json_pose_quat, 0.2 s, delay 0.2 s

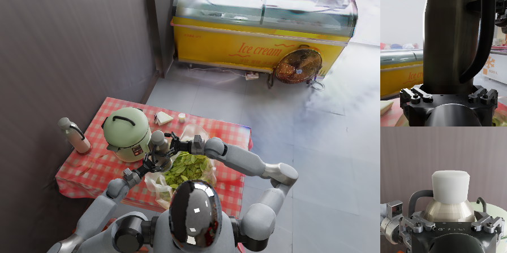R 418 182 416, 19 97 -16, 98 -19 1, 101. L 427 160 281, 71 -70 -11, -70 -71 1, 95. Camera -130 13 1384, 56 0 -83, 0 -100 0
{"right": {"position": [0.418, 0.182, 0.416], "rotation": [0.410, -0.584, -0.487, -0.504], "gripper": 0.101}, "left": {"position": [0.427, 0.160, 0.281], "rotation": [0.256, 0.691, -0.280, 0.615], "gripper": 0.095}}

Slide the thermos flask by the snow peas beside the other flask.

{"right": {"position": [0.417, 0.180, 0.405], "rotation": [0.407, -0.593, -0.489, -0.493], "gripper": 0.102}, "left": {"position": [0.427, 0.158, 0.290], "rotation": [0.258, 0.682, -0.280, 0.625], "gripper": 0.054}}
